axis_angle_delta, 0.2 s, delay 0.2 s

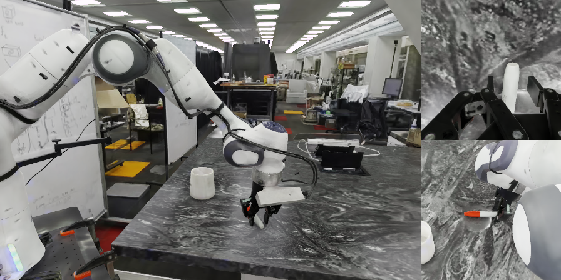R 656 -213 13, 7 18 -98, -92 39 1, 48. Camera 54 -767 514, 57 78 -27, 81 -59 0

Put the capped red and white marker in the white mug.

position: -0.1 0.1 0.0; rotation: -0.90 -0.38 -0.20 0.1; gripper: 0.8
